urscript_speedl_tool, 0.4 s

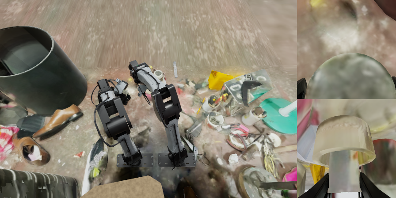R 41 786 546, 55 77 33, -51 0 86, 32. L -176 859 514, 31 77 56, 87 0 -49, 91. Camera 923, -1 87 49, 100 2 0

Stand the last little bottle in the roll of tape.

speedl(in_tool([0.000, 0.002, -0.004, -0.01, 0.00, 0.00]), a=5) # right
rq_move(132) # right
speedl(in_tool([0.000, 0.001, 0.000, 0.00, 0.00, 0.00]), a=5) # left
rq_move(129) # left
